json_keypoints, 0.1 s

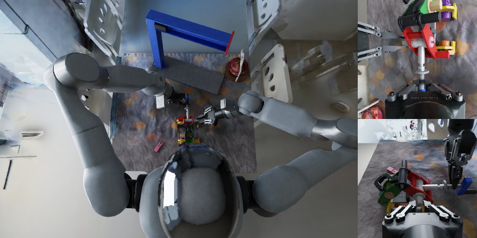R 346 -46 110, -2 69 -72, 100 2 -1, 17. L 431 4 110, 3 -50 -86, -3 86 -50, 13. Camera -8 28 1217, 31 1 -95, 2 -100 -1
{"right": {"points": [349.0, -128.8, 196.2, 328.0, -46.0, 109.8, 364.7, -45.4, 109.3]}, "left": {"points": [428.1, 63.7, 214.2, 430.9, 17.7, 102.2, 432.0, -10.6, 118.6]}}

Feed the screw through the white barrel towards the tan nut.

{"right": {"points": [348.7, -128.6, 196.1, 336.1, -45.9, 109.5, 356.1, -45.5, 109.3]}, "left": {"points": [419.1, 63.6, 215.3, 422.2, 12.3, 106.4, 422.8, -5.0, 116.4]}}
